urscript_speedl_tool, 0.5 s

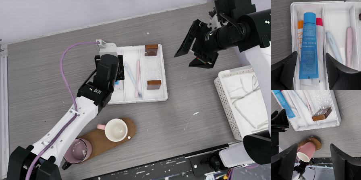R 152 515 256, -34 89 30, 84 43 -33, 57. L -106 673 295, 1 58 82, 100 -1 0, 51. Camera 774, -2 96 28, 100 2 0

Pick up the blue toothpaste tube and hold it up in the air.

speedl(in_tool([0.000, 0.000, 0.000, 0.00, 0.00, 0.00]), a=5) # right
rq_move(92) # right
speedl(in_tool([-0.022, -0.005, 0.014, 0.02, 0.00, -0.02]), a=5) # left
rq_move(108) # left
